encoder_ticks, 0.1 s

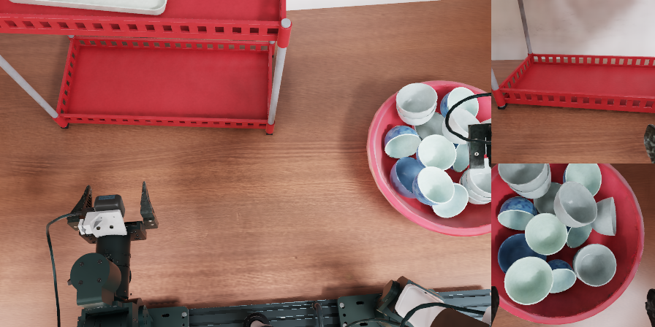R joints -34 75 85 -72 -3 -31, 255 -400 290, 41 -23 -88, -6 -97 22, 97. L joints 4 1 0 -6 2 2, 243 259 176, 99 3 -13, 2 -100 -3, 96. Camera 33 38 899, 33 -2 -95, -6 -100 0
1665,2903,3019,1227,2018,1696,97,2090,2063,2054,1981,2074,2075,96

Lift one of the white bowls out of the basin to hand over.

1687,3087,3125,1168,1995,1515,56,2090,2063,2054,1981,2074,2075,96
